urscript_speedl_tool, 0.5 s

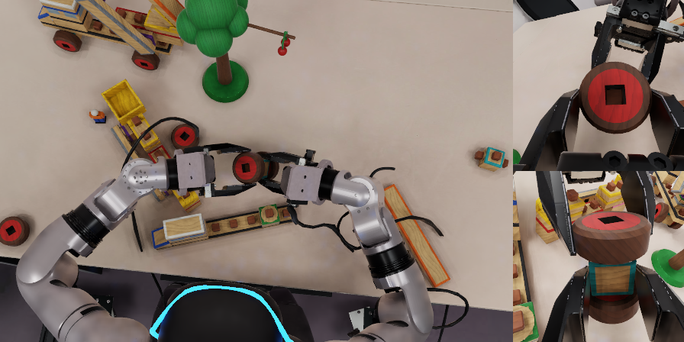R 10 812 230, -88 35 32, 18 -38 91, 31. L -16 788 224, 95 26 16, 9 25 -96, 51. Camera 917, 0 96 27, 100 0 0

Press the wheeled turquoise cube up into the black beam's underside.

speedl(in_tool([-0.004, -0.002, 0.001, 0.00, -0.01, 0.01]), a=5) # right
rq_move(255) # right
speedl(in_tool([0.002, 0.002, -0.001, -0.02, 0.02, 0.00]), a=5) # left
rq_move(51) # left
